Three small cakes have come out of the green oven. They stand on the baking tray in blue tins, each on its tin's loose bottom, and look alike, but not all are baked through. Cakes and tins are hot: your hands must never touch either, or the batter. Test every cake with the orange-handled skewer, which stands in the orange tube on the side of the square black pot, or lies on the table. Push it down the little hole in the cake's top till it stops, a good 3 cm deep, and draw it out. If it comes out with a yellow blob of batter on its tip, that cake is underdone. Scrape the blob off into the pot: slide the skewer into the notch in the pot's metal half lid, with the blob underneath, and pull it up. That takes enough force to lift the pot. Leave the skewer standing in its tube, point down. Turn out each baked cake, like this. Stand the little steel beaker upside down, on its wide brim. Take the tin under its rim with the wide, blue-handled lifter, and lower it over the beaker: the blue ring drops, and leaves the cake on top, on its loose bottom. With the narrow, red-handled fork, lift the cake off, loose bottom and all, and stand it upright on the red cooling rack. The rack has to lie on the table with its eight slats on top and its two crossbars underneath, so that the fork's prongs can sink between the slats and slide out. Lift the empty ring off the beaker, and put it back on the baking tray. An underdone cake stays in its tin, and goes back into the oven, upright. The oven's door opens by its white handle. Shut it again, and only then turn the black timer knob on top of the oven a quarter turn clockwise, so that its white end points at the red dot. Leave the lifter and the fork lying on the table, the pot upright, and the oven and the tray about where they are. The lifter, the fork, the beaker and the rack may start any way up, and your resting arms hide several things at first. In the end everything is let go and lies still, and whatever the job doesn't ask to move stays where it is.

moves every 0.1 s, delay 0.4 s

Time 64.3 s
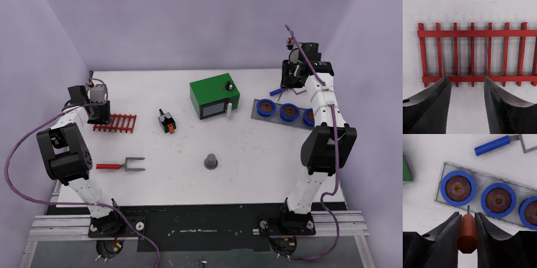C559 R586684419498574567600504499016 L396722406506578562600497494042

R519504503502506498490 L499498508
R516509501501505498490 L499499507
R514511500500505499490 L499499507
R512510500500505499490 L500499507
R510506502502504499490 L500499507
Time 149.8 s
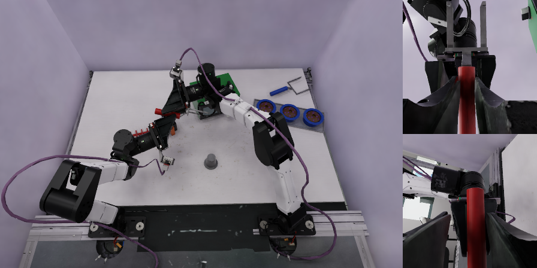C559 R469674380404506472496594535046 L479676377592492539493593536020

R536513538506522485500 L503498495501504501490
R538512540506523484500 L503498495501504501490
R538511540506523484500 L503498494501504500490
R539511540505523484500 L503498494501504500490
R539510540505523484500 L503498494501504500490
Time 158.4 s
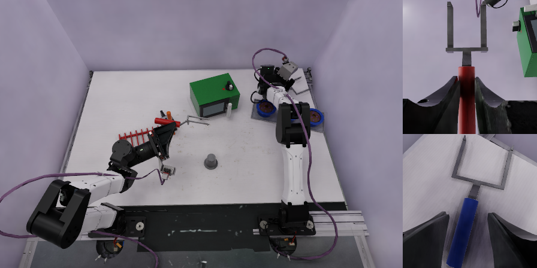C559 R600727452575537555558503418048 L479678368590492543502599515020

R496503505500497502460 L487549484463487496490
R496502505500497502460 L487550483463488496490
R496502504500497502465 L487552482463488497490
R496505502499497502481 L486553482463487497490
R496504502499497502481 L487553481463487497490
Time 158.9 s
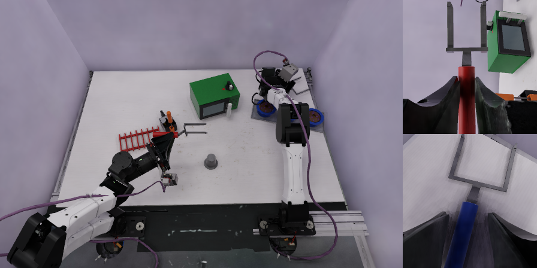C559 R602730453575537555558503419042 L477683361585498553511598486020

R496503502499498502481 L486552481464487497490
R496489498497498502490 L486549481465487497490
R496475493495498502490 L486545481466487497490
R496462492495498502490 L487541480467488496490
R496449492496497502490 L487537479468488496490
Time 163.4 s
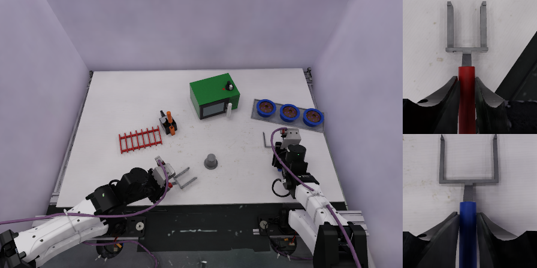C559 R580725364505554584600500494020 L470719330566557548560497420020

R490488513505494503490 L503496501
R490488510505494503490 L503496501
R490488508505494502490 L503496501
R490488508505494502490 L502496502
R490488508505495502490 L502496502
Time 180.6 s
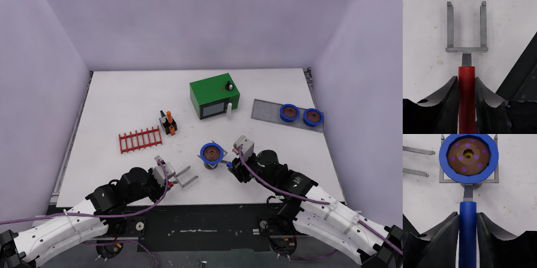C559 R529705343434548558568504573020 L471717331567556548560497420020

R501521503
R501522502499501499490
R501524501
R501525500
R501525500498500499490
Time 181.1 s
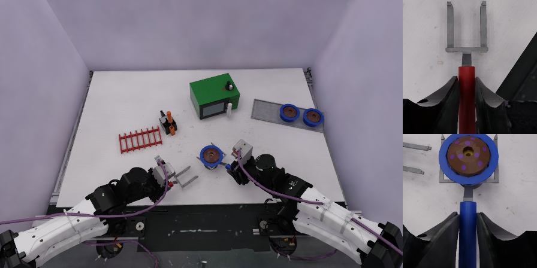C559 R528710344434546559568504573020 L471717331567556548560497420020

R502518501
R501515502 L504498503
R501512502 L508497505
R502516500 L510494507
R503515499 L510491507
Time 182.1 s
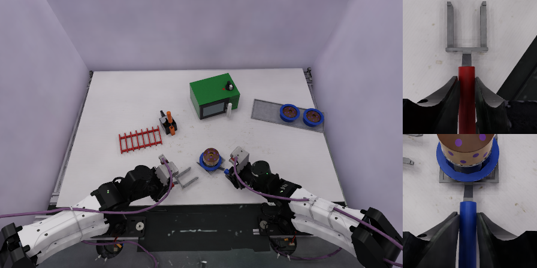C559 R528723345434547559568504573020 L472719331565560547560497420020

R505510497496501497490 L510487506503500496490
R505510496496500497490 L508489504503501496490
R505510497496501497490 L506490504503500497490
R505510497496500497490 L505492503502500497490
R505510497496501497490 L504492503502500497490
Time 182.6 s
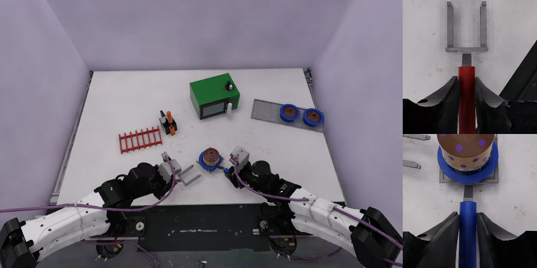C559 R528722345434545560568504573020 L474718333566559547560497420020

R505510497496501497490 L504492503502500497490
R505510497496501497490 L504492503502500497490
R505510497496501497490 L504492502502500497490
R505510497496500497490 L505492502502500497490
R505510497496500497490 L504493502502500498490
R505509497497500497490 L504493502
R504508496497500497490 L503494502
R504508496497500497490 L503494502
R504508496497500497490 L503495502
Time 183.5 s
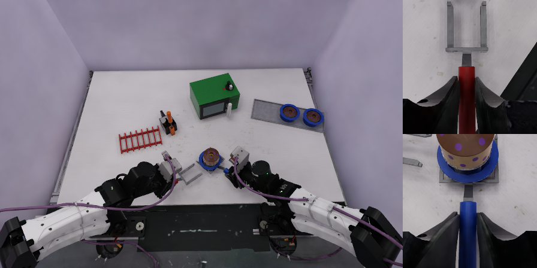C559 R528723345434545560568504573020 L475717334566558547560497420020

R504508496497500497490 L503495502
R504508496497500497490 L503495502
R504508496497500497490 L503495502
R503508496497500497490 L503495502
R503506497498500498490 L503495501
R502504498 L502497501
R502503499
R501503499
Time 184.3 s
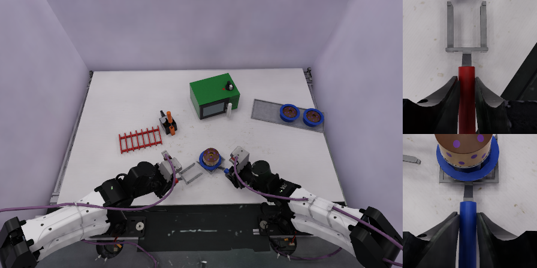C559 R528723345434547559569504573020 L475716334567557548560497420020

R501503499
R501502499
R501502499
R501502499
R501502499
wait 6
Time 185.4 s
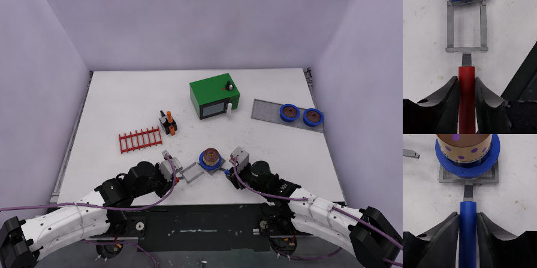C559 R529724344435548559569504573020 L476715334568556548559497419020

L502500501
L504500503
L507499505
L507497505
L506495504
L504495502
L502496501
L501497501
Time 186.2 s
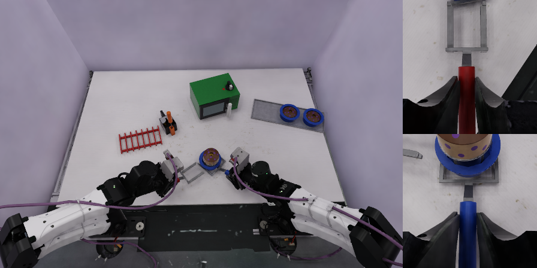C559 R529725344435549558569504573020 L477716335567557547560497420020

L501498501
L501498501
L501498501
L500498500
L500498500
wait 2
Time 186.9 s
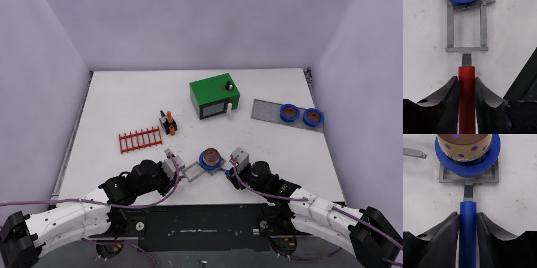C559 R529725344435549558569504573020 L478716335567556548560497420020

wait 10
L504499504500500499490
L509498507501500499490
L513498510
L516498511
L516497512
L516496512502500497490
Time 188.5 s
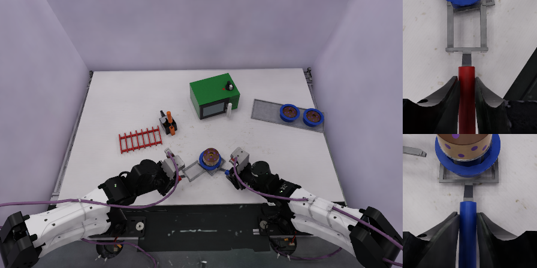C559 R529725344435549558569504573020 L479715336568556548559497420020

L516496512502501497490
L516496511
L517496512
L518496512
L519497514
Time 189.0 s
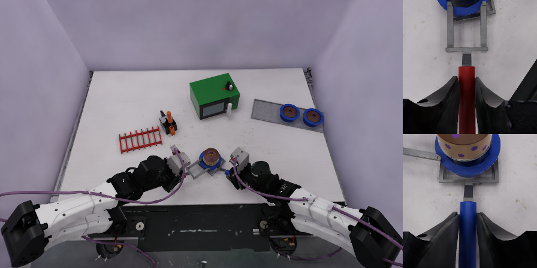C559 R529725344435549558569504573020 L483715339567557548560497420020

L520497515
L520497515
L520497514
L520497514
L520498514
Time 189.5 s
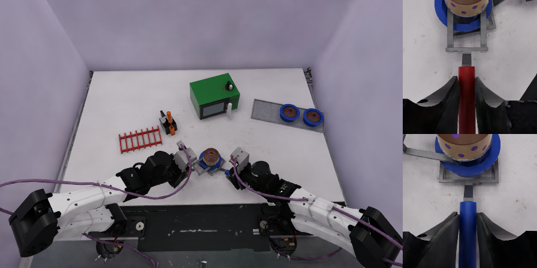C559 R529725344435549558569504573020 L488715343567557548560497420020

L511495507500500500490
L503491500499500501490
L498487496
L495487495
L494484495498500502490
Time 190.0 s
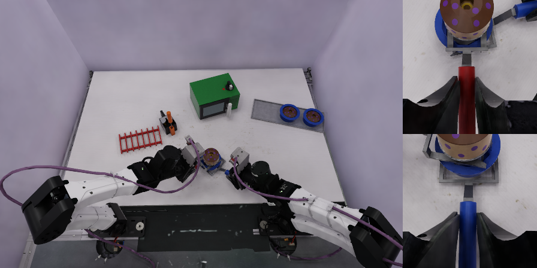C559 R529725344435549558569504573020 L494715348567556548560497420020

L494481496498499502490
L489479501499495501490
L483479505499491500490
L471494506498486501490
L461507506496481503490
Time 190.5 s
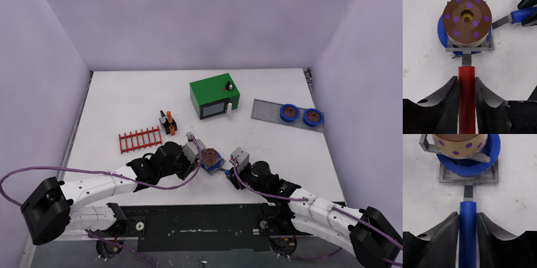C559 R529725344435549558569504573020 L494710347567558547560497420020

L452514509496477503490
L446519510495474504490
R500489500499500499490 L444521509495473504490
R501479499 L445519509495473504490
R501471499 L447516509496474504490
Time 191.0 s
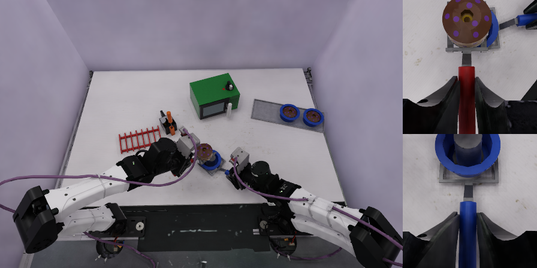C559 R529725344435549558569504573020 L487704349560558555570496428020

R499463502 L448516508496475504490
R500462501499500499490 L448516508496475504490
R502463499498501498490 L449517507495475503490
R502457499 L449517507495475503490
R502452499 L450517506495476503490
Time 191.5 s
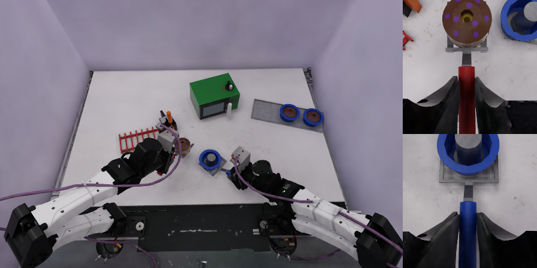C559 R530721343435549558569504573020 L471705353542560568587495450020

R502452500 L451515506496476503490
R502455501 L451512507496476503490
R505462508499502500490 L452510509496476503490
R509467515500504500490 L453509511496476503490
R514472525501507501490 L455506513497476502490
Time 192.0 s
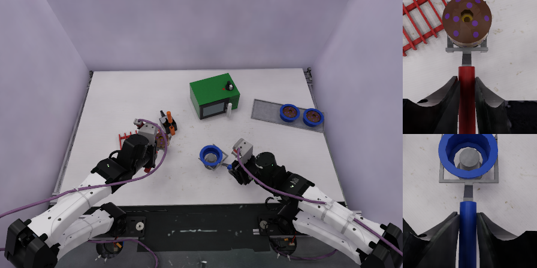C559 R530707343436551558569504573020 L454706358521563575597495478020

R517476530502509501490 L458502515498477502490
R517475534504509503490 L463502515500480501490
R517470537507510504490 L468504515501483501490
R517469539508510505490 L476514511501488501490
R517467542509510505490 L482520510502490501490
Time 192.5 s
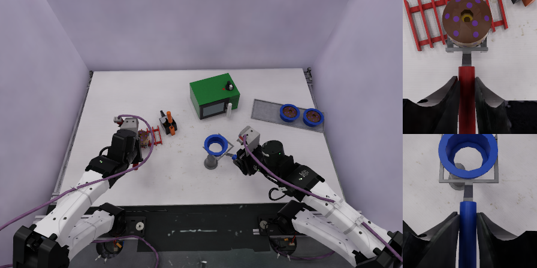C559 R534696348441551562574504567020 L437708362498566575600496506020

R519465545510511505490 L489518507502494501490
R520466547510511504490 L492516502501495501490
R521469546510511504490 L493511501501496501490
R522471546510512503490 L493508501501496501490
R523474546510513503490 L493509500500496501490
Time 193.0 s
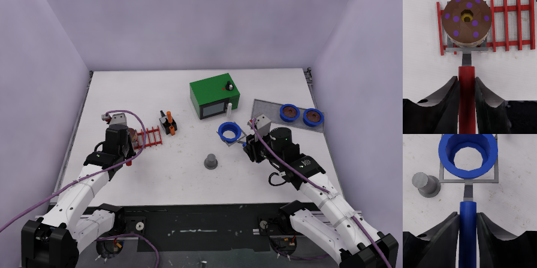C559 R545696360454553571585504552020 L429710366486566574597496522020

R524474547510514503490 L493510499499497501490
R526476548510515503490 L493510498499497502490
R527476549511515503490 L493510498499497502490
R528478549511515503490 L493510498499497502490
R528479549511516503490 L493510498499497502490
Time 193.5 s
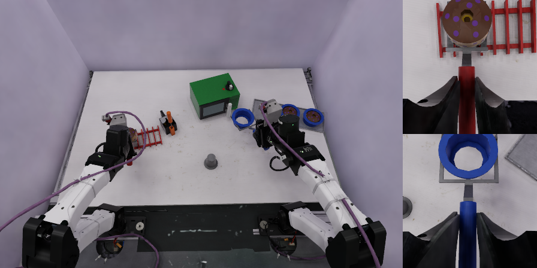C559 R555695373466552578593504537020 L429711367486565574597495523020

R528480549511516503490 L493510498499497502490
R528481549511516503490 L494510498499497502490
R528487546509515503490 L493510498499497502490
R526491542508514503490 L494509498499497501490
R519488534508511502490 L495508499
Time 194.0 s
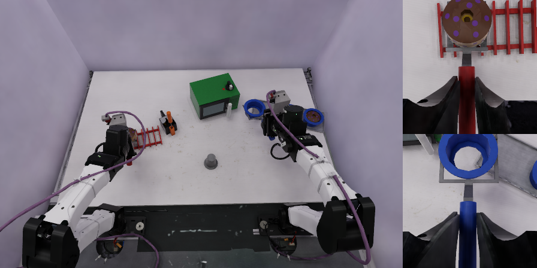C559 R565698385480553583598503522020 L428711367485565574597495523020

R514490528507508502490 L495508499
R510488525508507502490 L495508499
R510489525508506502490 L496508499
R510489523507506502490 L496508499
R508489521508505502490 L496508498
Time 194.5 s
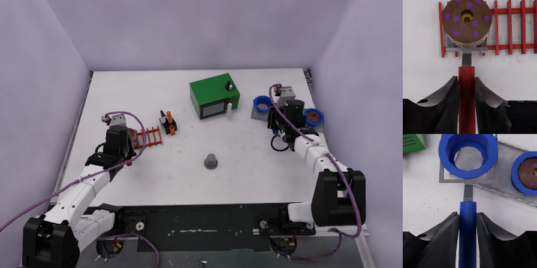C559 R573706394492555583600503508020 L428712367485565574597496524020

R507488519508505502490 L496508498
R506488518508505502490 L496508498
R506491516507505502490 L496507498
R507495514506505501490 L496507499
R507497513506505501490 L496507499
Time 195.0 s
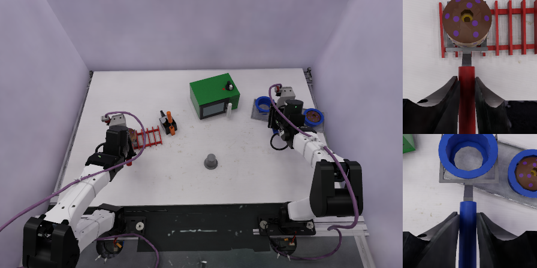C559 R575709398494555584600503505020 L428712367484565574597496524020

R506496512506504501490 L496507499
R506496509505504502490 L496507499
R505494508504504502490 L496507499
R505494507504504502490 L496506498
R504494507504503502490 L497504499
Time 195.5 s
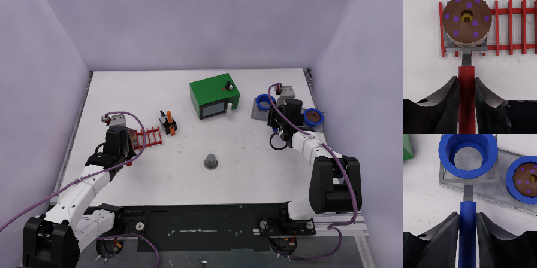C559 R576710400495552585600503504020 L428712367484565574597496524020

R504494507504503502490 L498502500
R504494507504503501490
R504494507504503501490
R504495507504503501490
R503495507504503502490
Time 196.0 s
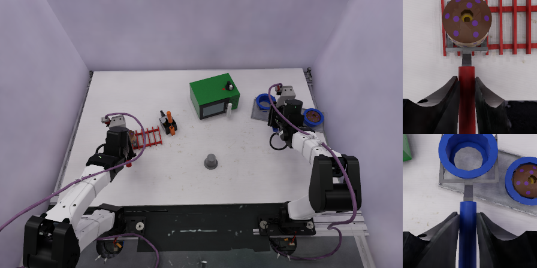C559 R576710400495552585600503503020 L427714366483566573597496526020

R504495506503503502490
R504495506503503502490
R504495506503503501490
R503495506503503501490
R503495506503503502490
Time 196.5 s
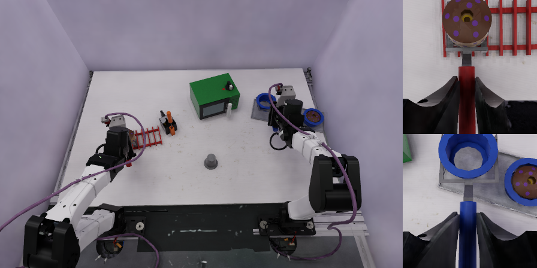C559 R576710400495551586600503503020 L427714367483566573596496526020

R503495506503503502490
R503495506503503502490
R503495506503503502490
R503495506503503502490
R503495506503503501490
R503495505503502501490
R502496504
R502497503
R501497502
R500498501
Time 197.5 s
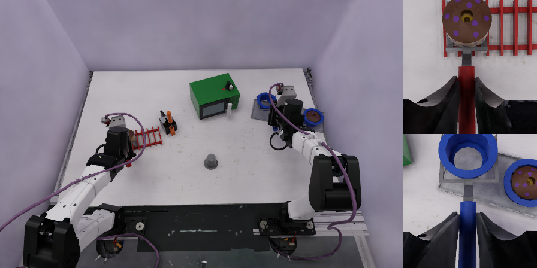C559 R576709401496550586600505502020 L427714366483566573596496526020

R500498501
hold
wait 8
R501507498 L501505501501500501490
R501514497501500499490 L502510502502499502490
R501521495 L503515502
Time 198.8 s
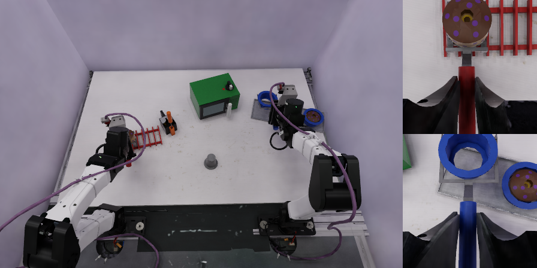C559 R577709402497549587600505501020 L427714366483566573596496526020

R500526494 L503515502
R500525497 L504511503
R500521500 L504509504503500500490
R500520502 L504509504503501500490
R500520502503499499490 L505511503
R500516500501499499490 L504509501500502500490
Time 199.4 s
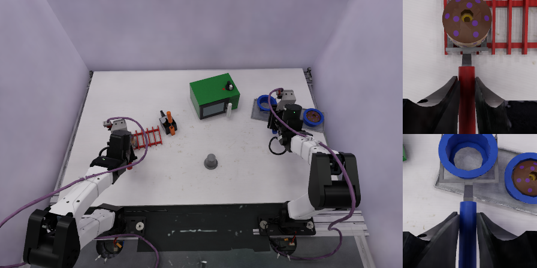C559 R577715400497549587600505501020 L426720366480566572596499528020

R500511497499499499490 L504508497
R500500490500499499490 L504507495497502500490
R500494483502499499490 L503507494496502500490
R500497474500498499490 L503507487495502500490
R499496472 L502508480494502501490
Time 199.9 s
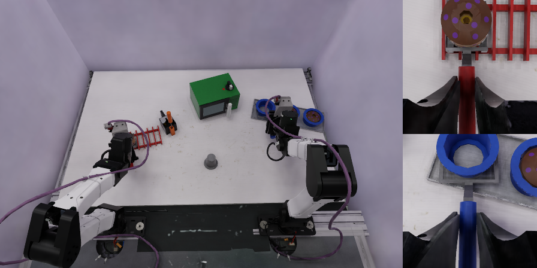C559 R577723400497549587600505501020 L426722368479563575596497529020

R499500471498498499490 L503508477494501501490
R498509467495498499490 L504508476493502501490
R498511464494497499490 L504508477493501501490
R498512462493497499490 L503509478494501501490
R498511459493497499490 L502508478494501501490
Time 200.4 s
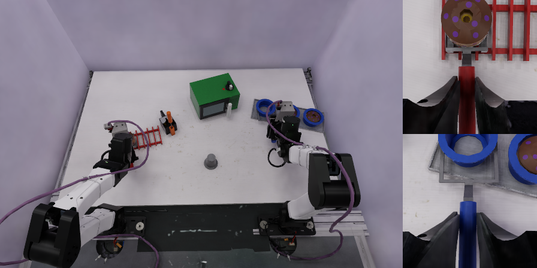C559 R577722394497547588600505500020 L426722367479563575596497529020

R499510458493498499490 L502507479495501501490
R503510456492500499490 L502506480495501501490
R507510456491502499490 L503507479495501502490
R513500461491505499490 L502507478495501502490
R517493466492507500490 L502507479495501502490
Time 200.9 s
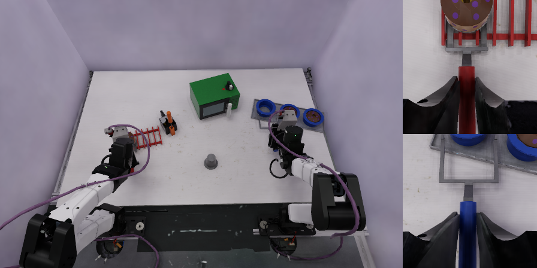C559 R577722383498548588600505500020 L427723362480564574596497529020

R520496472494508500490 L501507479495500502490
R521501477497509500490 L500507479495500502490
R521515478496509500490 L500507478495500502490
R520527475495509500490 L499507477495500502490
R517534478493508501490 L499506473494499503490
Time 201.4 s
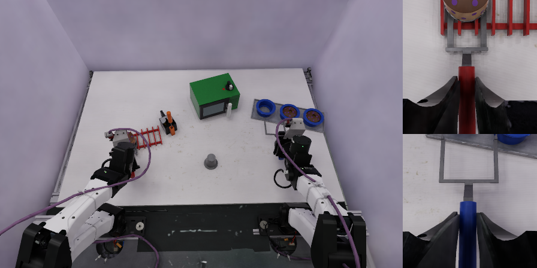C559 R582715371504546589600505493020 L428722358480564575596496529020

R515528486494506501490 L499505470493499503490
R511513502497503500490 L499500469495498503490
R508503514 L499495470496498502490
R502499514 L498489470497497503490
R501494511 L497484471497497503490
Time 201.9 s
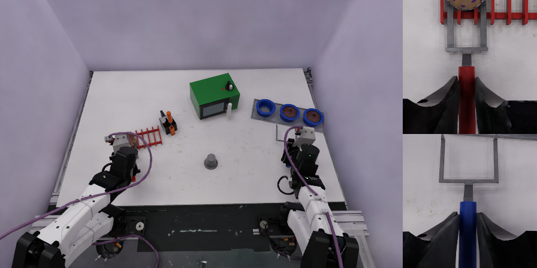C559 R590720364514547587598505482020 L430722354481563575596496528020

R500487509503499499490 L496477473497498503490
R500483510505499499490 L495473473497499503490
R500485509504499499490 L502482478497505503490
R500487507503499499490 L511493482497512503490
R500488507503499499490 L515503484498519503490
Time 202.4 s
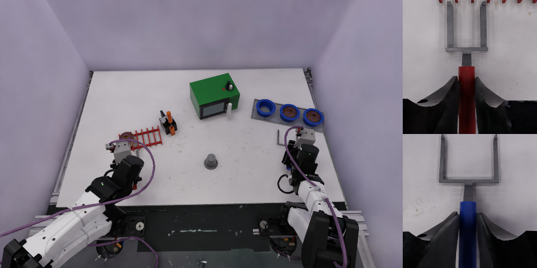C559 R592725365516552584598505479020 L433718345482564575596494527020

R500488507 L517505484499523503490
R500488507 L519508483500527504490
R500489506 L522511482499530505490
R500489506 L524512483499532505490
R500489506 L525512483500532505490
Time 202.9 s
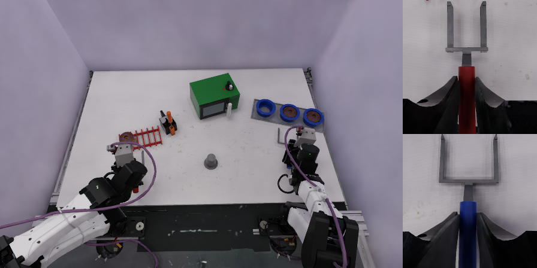C559 R592725365516551584598505479020 L439713341492562578598492516020

R500489506 L527511484501533504490
R500489506 L529510483501534504490
R500489506 L529509484501534504490
R499490506 L530508483502535503490
R499493504 L532507482502536502490
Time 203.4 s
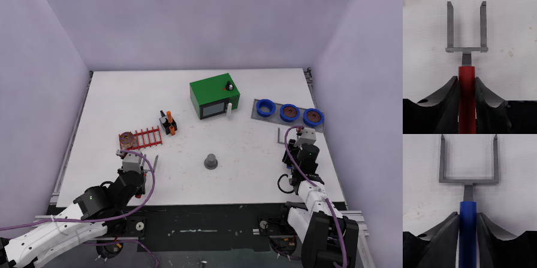C559 R592724365516551585598505479020 L446715337517558579598491485020

L532507482503536502490
R499502499 L533506482503536502490
R499502499 L533505482503536501490
R499502498 L525502486503528500490
R499502499 L524499489502524500490
